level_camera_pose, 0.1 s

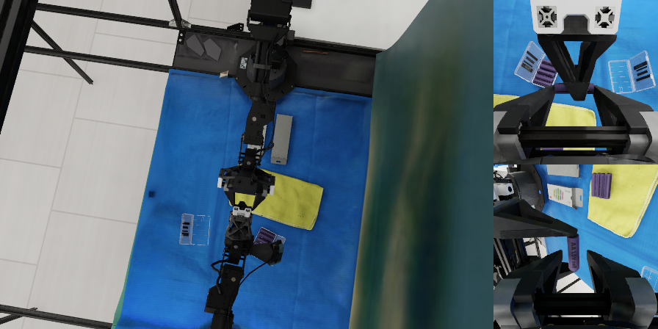R -16 1114 79, 11 65 75, -9 76 -64, 30. L -11 1110 94, -12 65 -75, -99 -1 15, 48. Camera 1302, 0 98 18, 100 0 0
R496778270511565575491576436030 L497778273488565425401499515048

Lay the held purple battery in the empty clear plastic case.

R497778269512565575490576436030 L497778273488565425401499515042
